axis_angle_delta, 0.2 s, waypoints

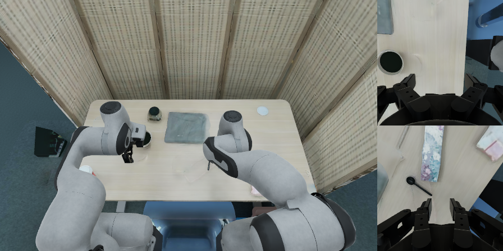R 369 -165 207, -2 0 -100, -86 -51 2, 32. L 326 258 309, -2 0 -100, -100 -2 2, 85. Camera -108 -18 1211, 54 2 -84, 3 -100 -1

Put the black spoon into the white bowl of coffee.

right position: 1.0 1.7 -2.7; rotation: 0.04 -0.04 1.00 7.0; gripper: 3.2
